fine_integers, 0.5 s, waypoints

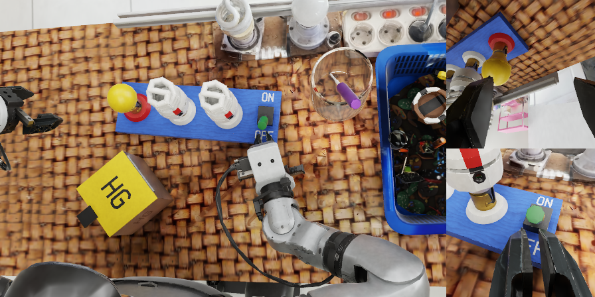R 282 -121 59, 87 25 -43, 28 -96 0, 9. L 312 232 176, 29 -26 -92, 61 79 -3, 67. Camera 145 -202 853, 15 19 -97, 4 -98 -18
28208,-12060,5948,-25111,-3565,-15952,937,31242,23195,17617,8899,26135,-2170,6750

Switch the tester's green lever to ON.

32952,-12581,5743,-25150,-3580,-15925,848,31258,23182,17593,8905,26133,-2161,6922
